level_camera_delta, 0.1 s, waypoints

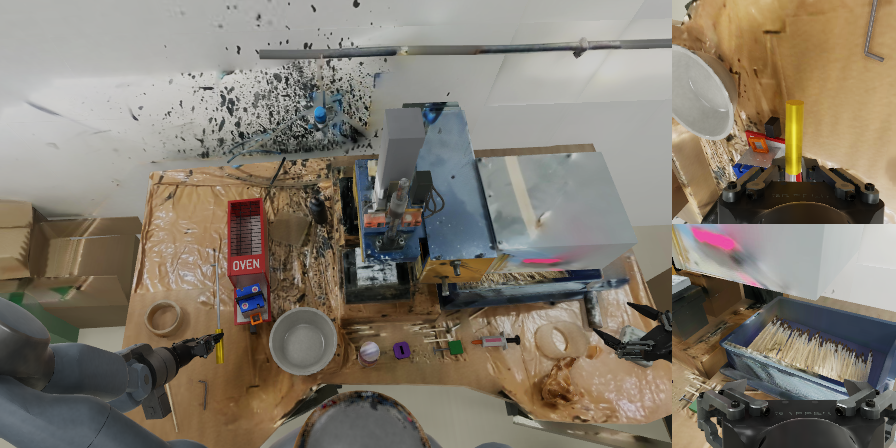R 580 920 275, -45 57 69, 85 3 53, 103. L -278 1082 273, 36 78 51, -91 42 0, 18. Camera 1187, 0 88 47, 100 -1 0

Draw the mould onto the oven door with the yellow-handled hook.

L489506520500501506482
